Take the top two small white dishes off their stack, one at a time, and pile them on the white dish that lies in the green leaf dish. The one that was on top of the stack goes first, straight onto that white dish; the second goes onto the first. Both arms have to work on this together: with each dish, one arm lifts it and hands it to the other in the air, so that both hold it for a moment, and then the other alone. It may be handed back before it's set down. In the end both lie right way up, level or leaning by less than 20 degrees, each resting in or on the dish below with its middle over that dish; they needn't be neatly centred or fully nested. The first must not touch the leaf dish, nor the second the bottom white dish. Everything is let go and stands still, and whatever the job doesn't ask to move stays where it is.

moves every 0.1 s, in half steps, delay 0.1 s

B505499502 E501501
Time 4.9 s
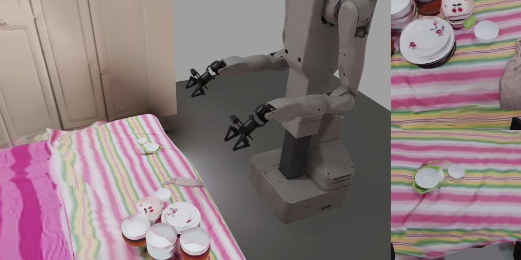C534 R490750715423560476464490593089e635723761 L539751586427560467468512594089e679723644 E500553

B510498501
B514496500
B518495500
B519494500
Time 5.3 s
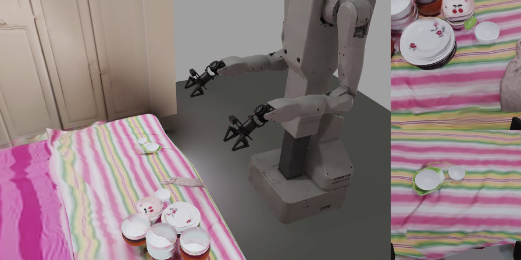C534 R488749714423560476464490593089e633723761 L537751585427560467468512594089e677723644 E500553

B519494500
B519494500
B519495500
B519495500
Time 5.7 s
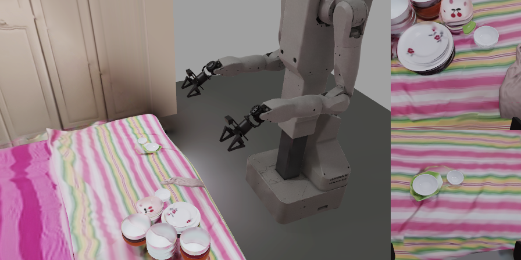C534 R483749714423560476464490593089e628723760 L532751585427560467468512594089e673723643 E500553

B519495500
B520494500
B520494500
B520494500
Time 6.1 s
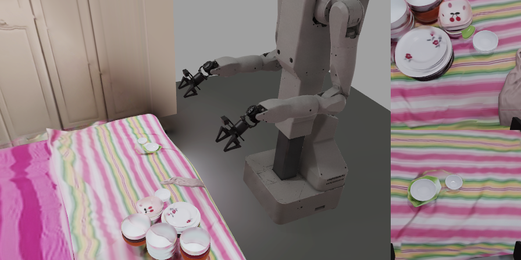C534 R478749713423560476464490593089e623723760 L528751584427560467468512594089e668723643 E500553

B519494500
B519494500
B519494500
B519494500
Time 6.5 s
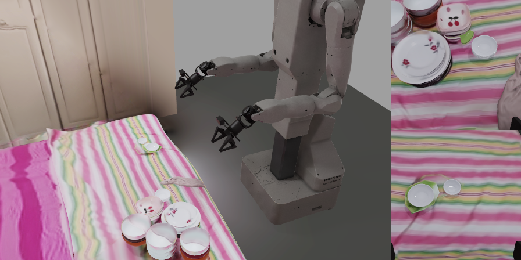C534 R473749713423560476464490593089e618723759 L523751584427560467468512594089e663723642 E500553

B519494501
B519494500
B519494500
B519494500
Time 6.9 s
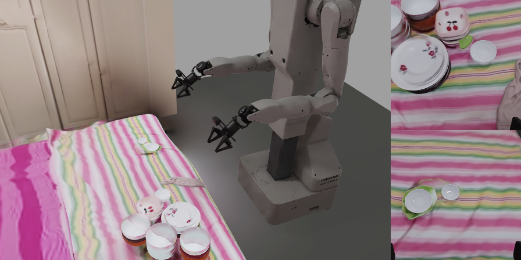C534 R469749712423560476464490593089e613723759 L518751583427560467468512594089e658723642 E500553

B520494500
B520494500
B520494500
B519494500
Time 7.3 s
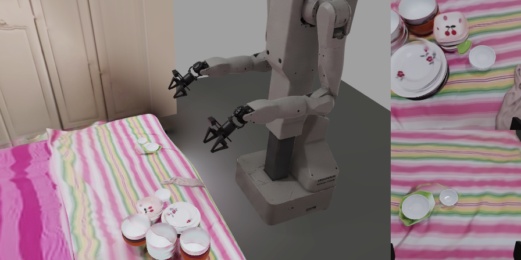C534 R464749712423560476464490593089e609723758 L513751582427560467468512594089e653723641 E500553

B519494500
B519495500
B519495500
B519495500
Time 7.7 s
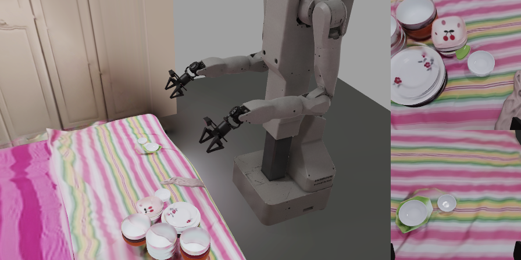C534 R459749711423560476464490593089e604723758 L508751582427560467468512594089e648723640 E500553

B519494500
B519494500
B520494500
B520494500
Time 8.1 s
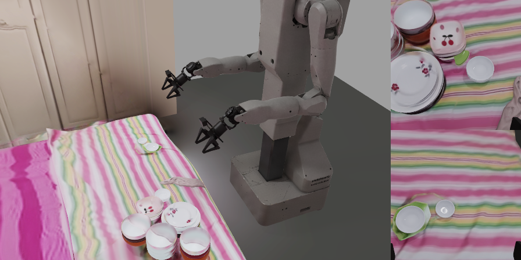C534 R454749710423560476464490593089e599723757 L503751581427560467468512594089e644723640 E500553

B520494500
B519494500
B519494500
B519494500
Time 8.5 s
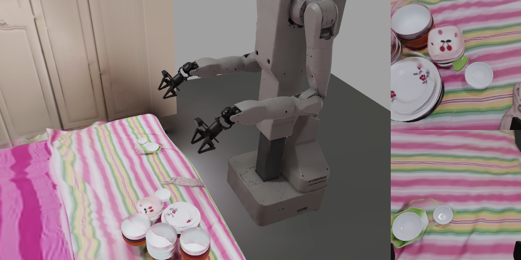C534 R449749710423560476464490593089e594723756 L498751581427560467468512594089e639723639 E500553

B519494500
B519494500
B519494500
B519494501
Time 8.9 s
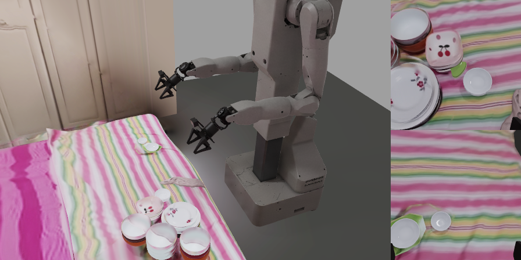C534 R444749709423560476464490593089e589723756 L493751580427560467468512594089e634723639 E500553

B520494500
B520494500
B520494500
B519495500
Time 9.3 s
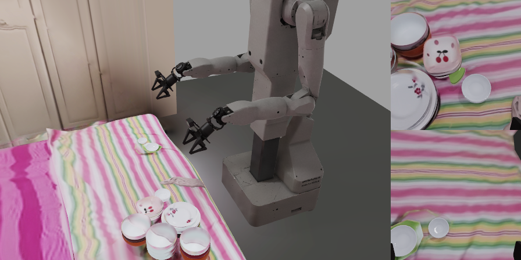C534 R439749709423560476464490593089e584723755 L489751580427560467468512594089e629723638 E500553

B519495500
B519495500
B519494500
B519494500
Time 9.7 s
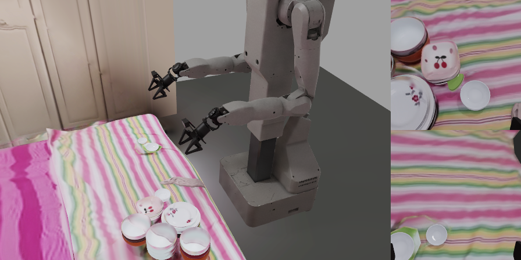C534 R434749708423560476464490593089e579723755 L484751579427560467468512594089e624723638 E500553

B519494500
B519494500
B519494500
B519494500
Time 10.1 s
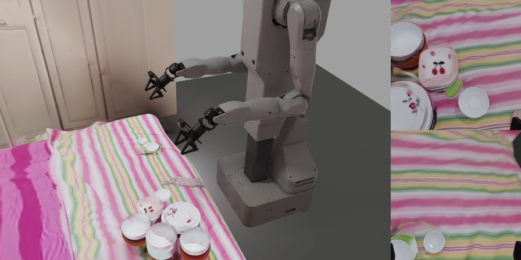C534 R430749708423560476464490593089e574723754 L479751578427560467468512594089e619723637 E500553

B520494500
B520494500
B520494500
B519494500
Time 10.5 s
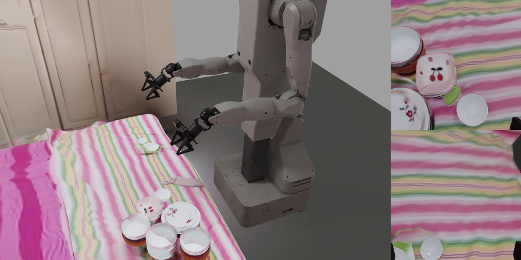C534 R425749707423560476464490593089e570723754 L474751578427560467468512594089e614723637 E500553

B519494500
B519494500
B519494500
B519494500
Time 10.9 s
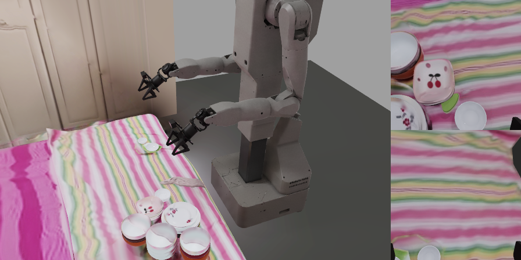C534 R420749707423560476464490593089e565723753 L469751577427560467468512594089e609723636 E500553

B519494500
B519494500
B519495500
B519495500
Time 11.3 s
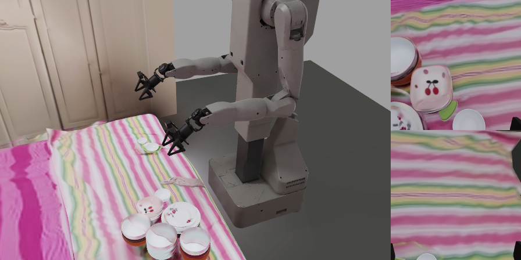C534 R415749706423560476464490593089e560723753 L464751577427560467468512594089e604723635 E500553

B520495500
B520494500
B520494500
B519494500
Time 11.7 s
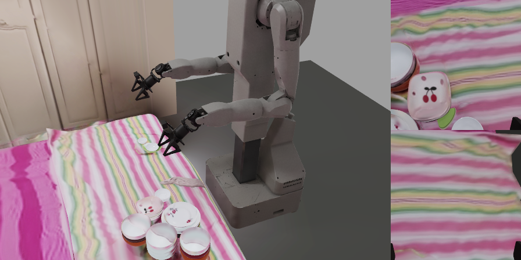C534 R410749705423560476464490593089e555723752 L459751576427560467468512594089e600723635 E500553

B519494500
B519494500
B519494500
B519494500
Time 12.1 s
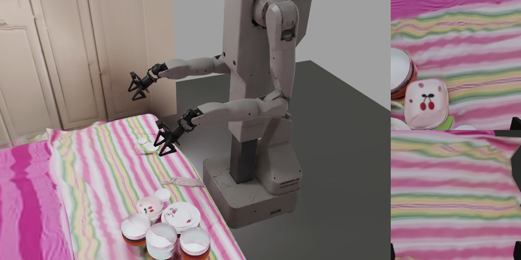C534 R405749705423560476464490593089e550723751 L455751576427560467468512594089e595723634 E500553

B519494500
B519494500
B515495500
B510497500
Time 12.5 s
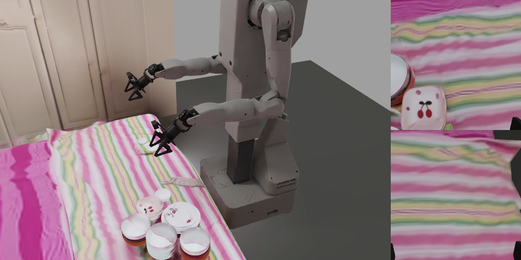C534 R400749704423560476464490593089e546723751 L450751575427560467468512594089e590723634 E500553

B505498500
hold
hold
hold
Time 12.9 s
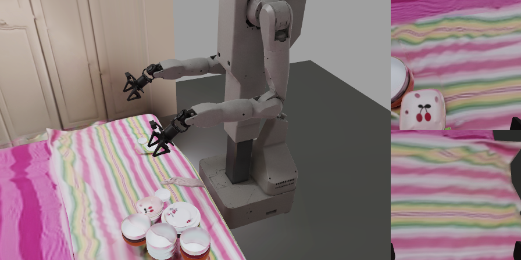C534 R399749704423560476464490593089e544723750 L448751575427560467468512594089e588723634 E500553

R509508488494500498460 L505514504506494496500
R518516475491502496460 L510530508512488492500
R535530453482502491461 L516556519520478486500
R549544437475502486482 L519572529528472483500
